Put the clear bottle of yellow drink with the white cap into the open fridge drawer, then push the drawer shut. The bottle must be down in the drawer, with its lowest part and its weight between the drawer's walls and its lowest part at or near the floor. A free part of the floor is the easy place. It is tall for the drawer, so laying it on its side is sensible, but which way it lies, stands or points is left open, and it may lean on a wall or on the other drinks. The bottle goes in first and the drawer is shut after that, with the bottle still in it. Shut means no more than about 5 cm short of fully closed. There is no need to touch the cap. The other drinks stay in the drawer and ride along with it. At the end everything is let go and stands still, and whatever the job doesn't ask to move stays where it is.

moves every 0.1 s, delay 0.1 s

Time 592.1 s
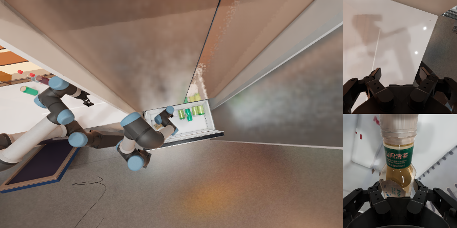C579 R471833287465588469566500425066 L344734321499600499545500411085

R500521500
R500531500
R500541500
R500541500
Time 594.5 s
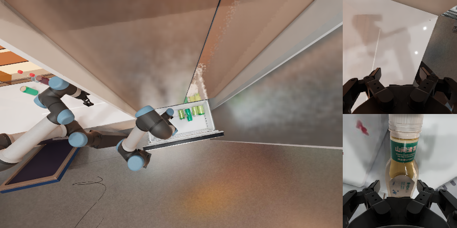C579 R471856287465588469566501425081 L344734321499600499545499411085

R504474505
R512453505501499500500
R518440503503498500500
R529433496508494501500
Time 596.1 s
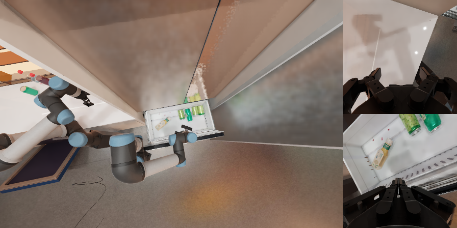C579 R517794256472595516592531475001 L344734321499600499545499411085

R528513448523488495499
R522525452525489494499
R518531455525489493499
R510540464526491491499
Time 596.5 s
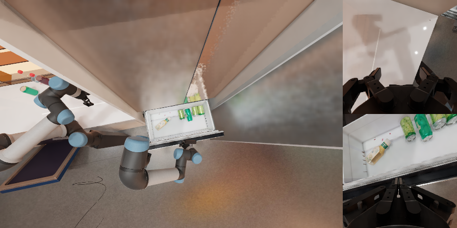C579 R528801236476587543596526501001 L344734321499600499545499411085

R505545470527491490499
R498549484528493490499
R493550494527493489499
R491539503521496491499
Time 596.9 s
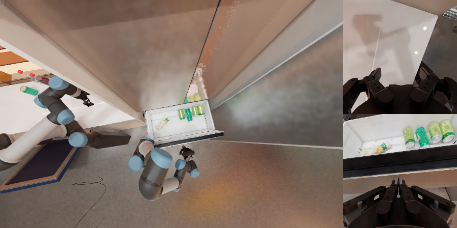C579 R529818228481571568598509518001 L344734321499600499545499411085

R491528505515497493499
R494514504508499497499
R496508503504500498499
R498502501
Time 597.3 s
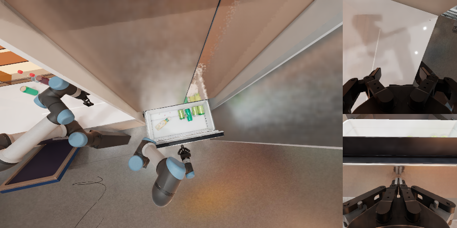C579 R527825229484562577598500521001 L344734321499600499545499411085

hold
hold
hold
hold
hold
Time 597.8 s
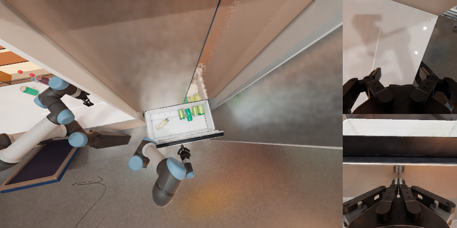C579 R527825229484562577598500520001 L344734321499600499545499411085

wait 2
R499500504
R498500508
R497500514
R496500517
R495500525
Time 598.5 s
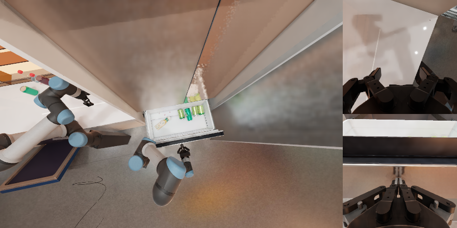C579 R526825232484562577598500520001 L344734321499600499545499411085

R494500530
R491500541
R490501546
R488501554
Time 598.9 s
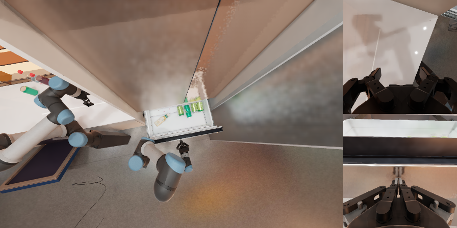C579 R524826244484562577598500520001 L344734321499600499545499411085

R487501556
R486501558
R486501557
R487501557
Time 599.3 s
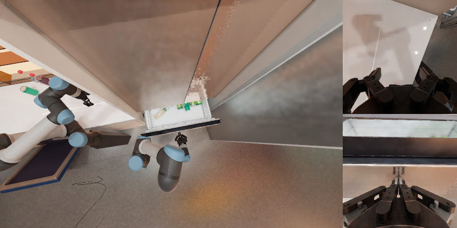C579 R520826264485562577598499520001 L344734321499600499545499411085

R487501557
R486501557
R486501556
R487501555
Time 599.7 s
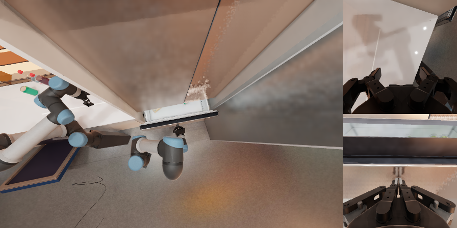C579 R515826284484562577598500520001 L344734321499600499545499411085

R488501555
R489501551
R490501548
R492501542
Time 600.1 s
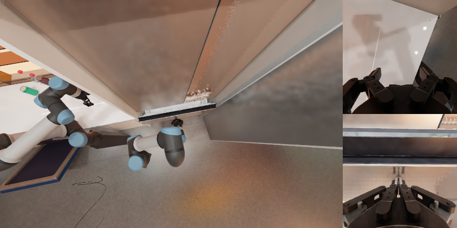C579 R511827305484562577598500520001 L344734321499600499545499411085

R492501539
R493501533
R494500530
R495500525
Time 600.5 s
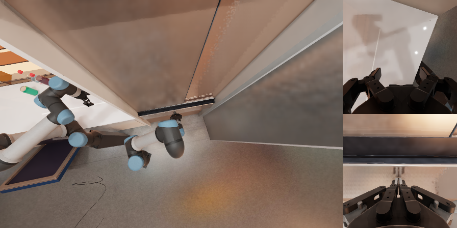C579 R508827317484562577598500520001 L344734321499600499545499411085

R496500522
R497501517
R498500514
R499500508
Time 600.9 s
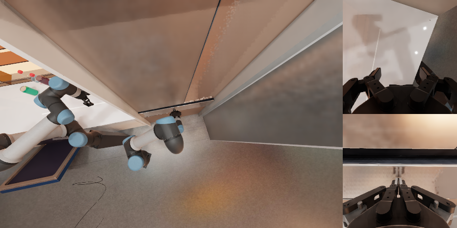C579 R507827324484562577598500520001 L344734321499600499545499411085

R500500504
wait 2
R501497497
R501496493
R504489480500500500540
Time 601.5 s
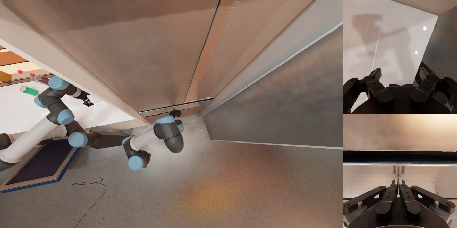C579 R507827324484562577598500520001 L344734321499600499545499411085

R507484470500500500540
R510478461501500500540
R510477459501500500540
R509478460500500500540
